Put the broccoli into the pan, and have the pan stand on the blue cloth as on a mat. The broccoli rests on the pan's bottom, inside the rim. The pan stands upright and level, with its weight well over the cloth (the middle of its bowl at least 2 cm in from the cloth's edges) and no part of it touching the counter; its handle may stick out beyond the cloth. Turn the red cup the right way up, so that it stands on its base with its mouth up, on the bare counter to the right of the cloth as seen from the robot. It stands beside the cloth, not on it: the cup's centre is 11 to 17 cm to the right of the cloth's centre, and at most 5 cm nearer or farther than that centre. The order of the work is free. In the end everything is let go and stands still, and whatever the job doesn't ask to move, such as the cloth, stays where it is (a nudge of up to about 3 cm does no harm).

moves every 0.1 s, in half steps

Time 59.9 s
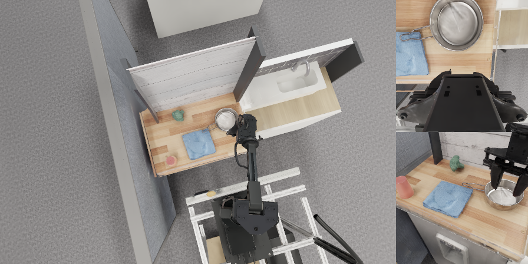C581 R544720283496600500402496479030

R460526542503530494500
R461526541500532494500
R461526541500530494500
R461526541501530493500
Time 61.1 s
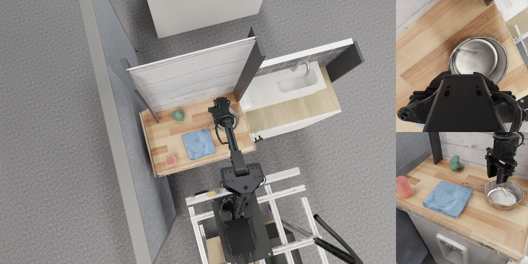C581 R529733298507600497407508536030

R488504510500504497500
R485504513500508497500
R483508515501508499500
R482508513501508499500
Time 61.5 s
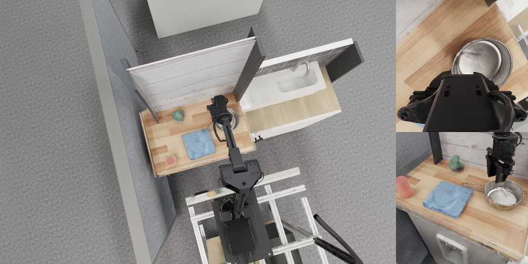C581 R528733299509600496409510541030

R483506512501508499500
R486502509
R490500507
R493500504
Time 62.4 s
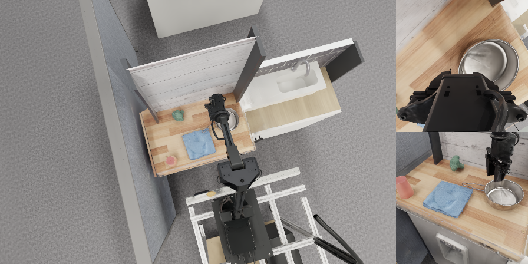C581 R526734301509599496411510544030

hold
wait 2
R500514500
R500528497
R500536497
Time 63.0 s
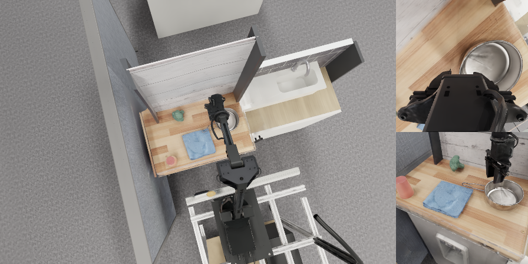C581 R526737301509599496411510544030

R500536500
R500532497
R500526497
R500518497500500500490
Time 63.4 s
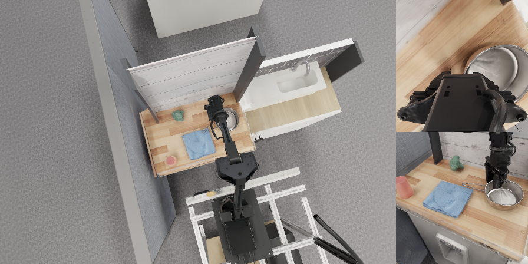C581 R526742301509599496411510544028

R500512497500500500490
R500508497500500500474
R501506499500500500479
R500504497500500500493
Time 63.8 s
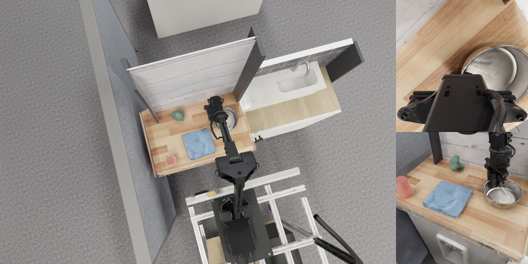C581 R526742301510599496411511545006

R500504497500500500495
R501504499500500500495
R501504499500500500495
R500484500
R499462504
R499450504
R499448504
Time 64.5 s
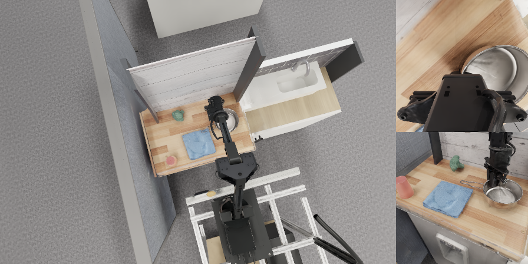C581 R526740300510599493411513545006

R496456510
R497476506
R499486501
R499486501
R500486503
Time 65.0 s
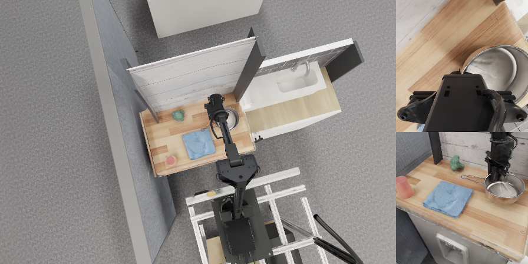C581 R526737301510599494411512545006

R500486503
R499490501
R497494503
R500496503
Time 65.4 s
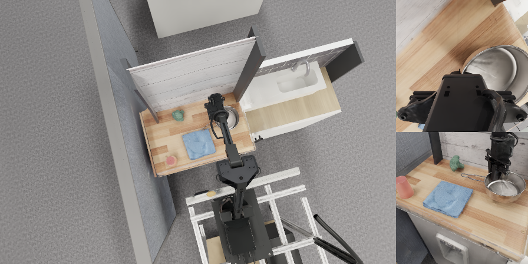C581 R526736301510599495411511545006

hold
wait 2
R481504482501510501495
R465508464500522500495
R451506453500528500495
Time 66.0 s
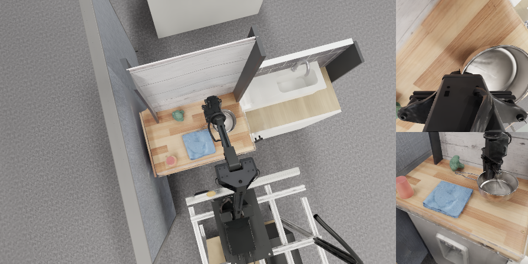C581 R521735297511599494417512554006

R444508449500532500495
R460506464500522500495
R462506464500520500495
R458508460501528501495
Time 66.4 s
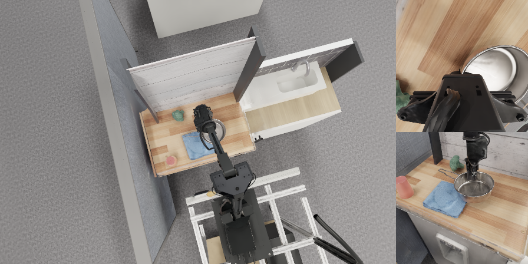C581 R512735289510599492430513570006

R461508463500522503495
R467512468499516501495
R477514475500516500495
R483514478500512500495
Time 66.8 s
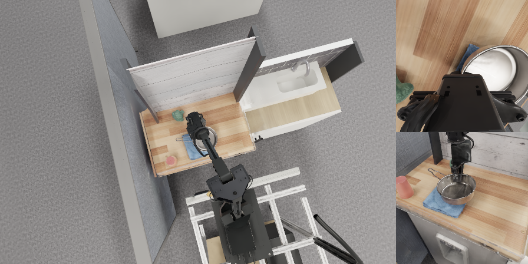C581 R506737283509599491439513578006

R484512482500510500495
R487510485500510500495
R491508489
R496512493
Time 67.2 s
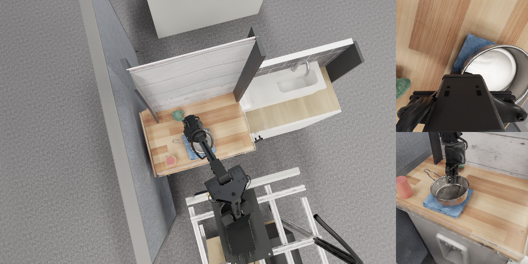C581 R504738281509599491442513581006

R496516493501504501495
R496520493
R497518492497504500495
R498514493
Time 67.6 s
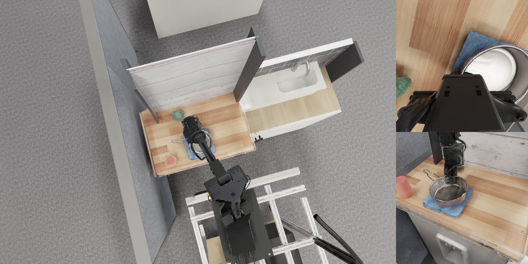C581 R503739281508599492444511582006

R500514494
R501514496499502499519
R501512496499502499519
R500510497500502500513
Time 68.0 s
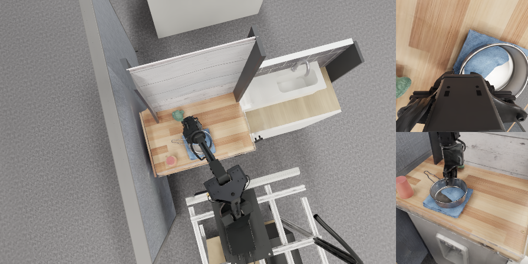C581 R502739281508599492444511582022

R501510496
R501512496
R501508496
R501506499
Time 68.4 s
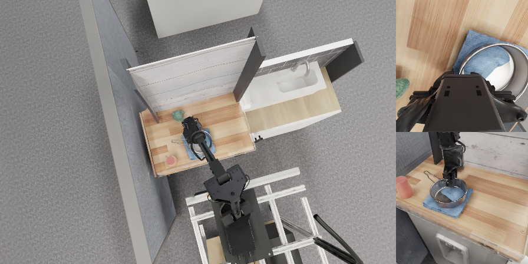C581 R502740280508599492444511582023

R501504499
hold
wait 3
R497476503
R496450507500498500500
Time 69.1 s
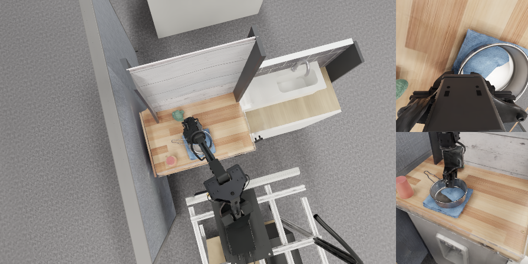C581 R503739280509599491445513582023

R495448511500490500500
R491448519506482503500
R486470520507474501500
R481488523509466503500
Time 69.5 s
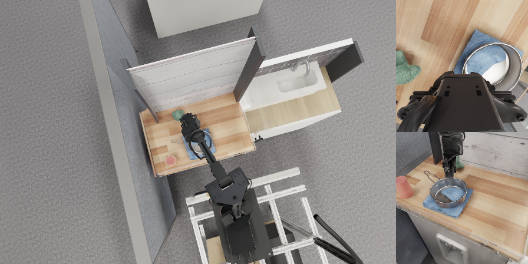C581 R501733282508599493437510577023

R479496525507462501533
R481496526508462500533
R479496525508462500519
R478494526510462501500
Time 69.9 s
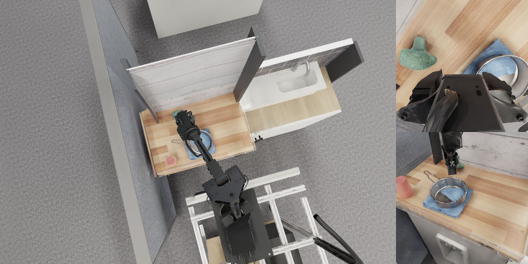C581 R498732287507600500416506554055

R478494529510462501500
R478494532508462500500
R479494530508462500500
R478494529510462501500
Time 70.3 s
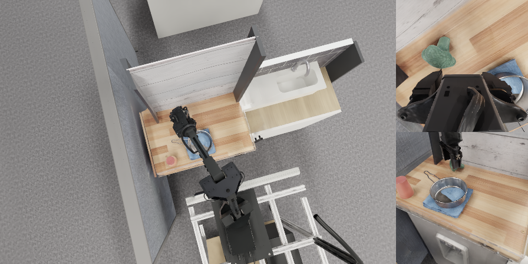C581 R494732293505600507404503529055

R479494530510462501500
R479496527508464500500
R488496519506478500500
R489496514506482500500
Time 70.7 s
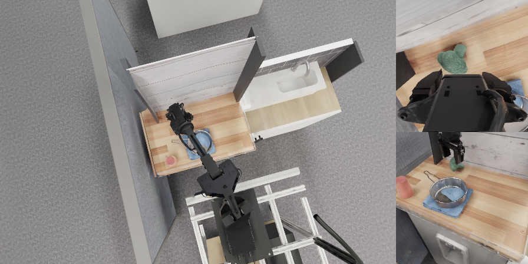C581 R491732297503599511400502509055

R489494517506478500500
R488494519507480501500
R490494516504484501500
R490496513504484501500
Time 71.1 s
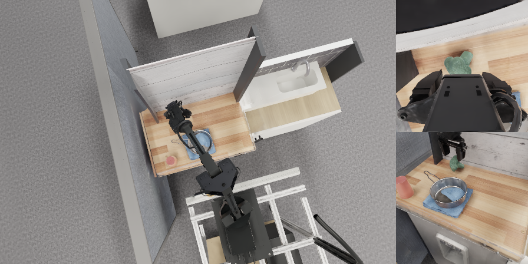C581 R490732300500599514400501495055

R490496516506482500500
R490496516506482500500
R493496510504490501500
R497496506
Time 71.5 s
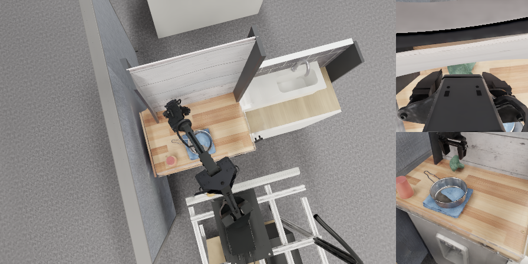C581 R488732302499599516401501487055

R499494504
R499494504
R499494504
R499496504
R499496504
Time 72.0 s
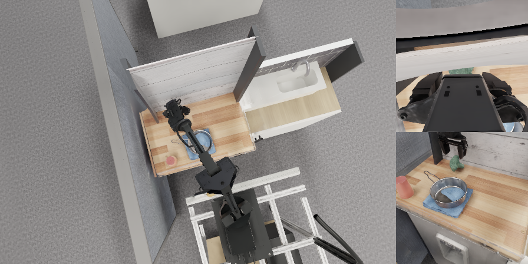C581 R488731303499599517401501486055

hold
hold
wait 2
R504516498
R507534496
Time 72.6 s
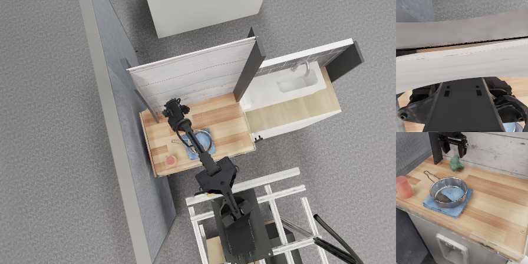C581 R488732304497598519401500486055

R508544497
R511552494
R508542494
R506532494
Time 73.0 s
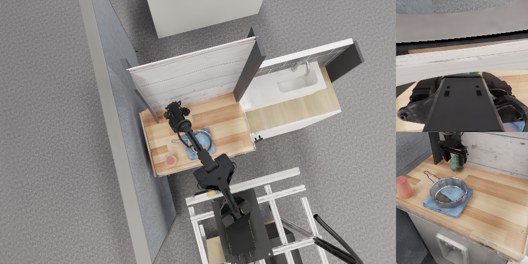C581 R488739303497598519401500485055

R506522497
R506516497
R504510496497500497461
R504508496497500497461
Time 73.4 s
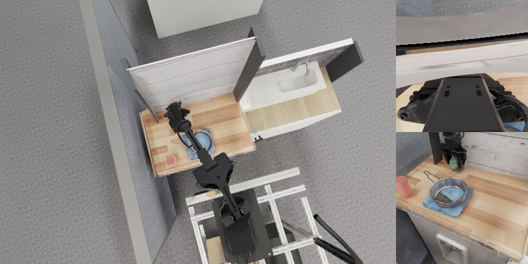C581 R488741303497598519401500485041

R504506496497500500475
R504506496497500500480
R504506496499500499480
R504506496499502499480
R501474499
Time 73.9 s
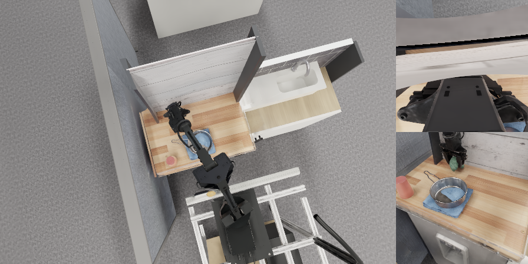C581 R488741303497598518401500485037

R501444501
R499428504
R497420509
R496444510
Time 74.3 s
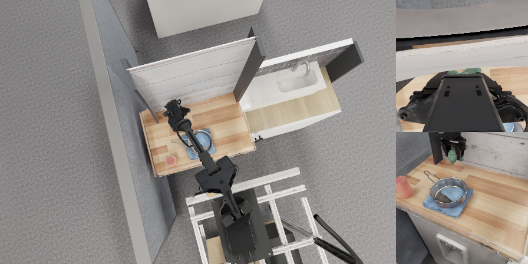C581 R488732302499599516401502485037

R496472507
R500486503
R500488503
R499488504
R499488504
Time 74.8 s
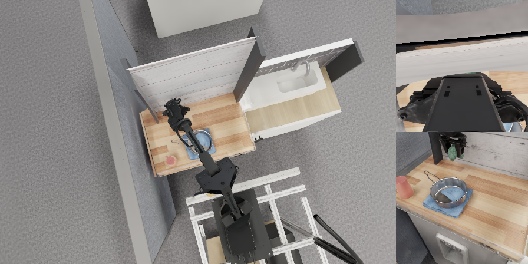C581 R488730303499599516401501485036

R499488504
R500494503
hold
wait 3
R518496476
